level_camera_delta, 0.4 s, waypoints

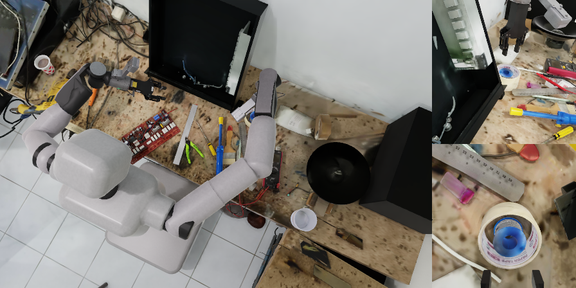R 177 1347 504, -1 100 1, -57 -1 82, 40. L -220 1285 553, 88 46 -9, -2 -15 -99, 44. Camera 1482, 0 97 25, 100 0 0

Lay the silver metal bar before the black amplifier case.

R500500500499500499499 L520520465543535527501
